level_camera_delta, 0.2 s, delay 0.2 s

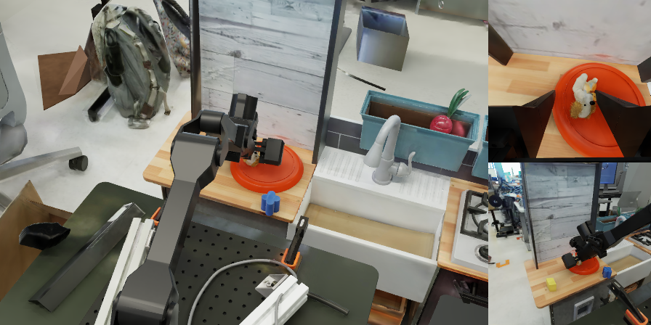R 19 938 1021, 16 75 64, 97 -1 -23, 63. Camera 982, 1 69 72, 100 -1 0

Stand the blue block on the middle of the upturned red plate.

R500495501501500500501
